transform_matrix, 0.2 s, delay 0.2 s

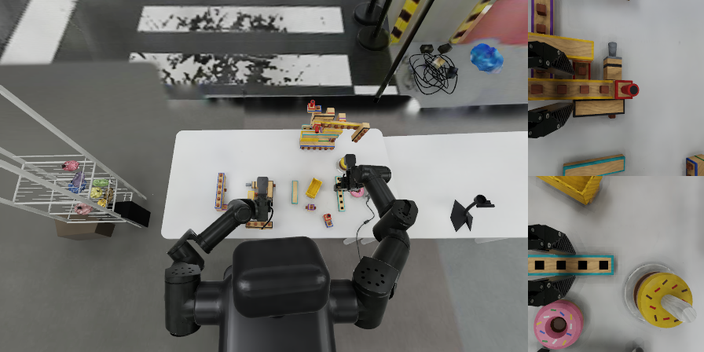R 487 -377 19, 16 0 -99, -2 -100 0, 31. L 425 27 67, 45 -3 -89, -5 -100 0, 42. Camera 47 22 1337, 37 0 -93, -2 -100 -1
right matrix: 0.987 -0.020 0.159 0.487 -0.021 -1.000 0.001 -0.377 0.159 -0.004 -0.987 0.019; gripper: 0.031
left matrix: 0.891 -0.049 0.452 0.425 -0.042 -0.999 -0.027 0.027 0.452 0.005 -0.892 0.067; gripper: 0.042

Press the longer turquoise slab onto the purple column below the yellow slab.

right matrix: 0.987 -0.021 0.159 0.487 -0.023 -1.000 0.012 -0.373 0.159 -0.016 -0.987 0.027; gripper: 0.000
left matrix: 0.891 -0.050 0.452 0.420 -0.042 -0.999 -0.028 0.027 0.452 0.006 -0.892 0.075; gripper: 0.043
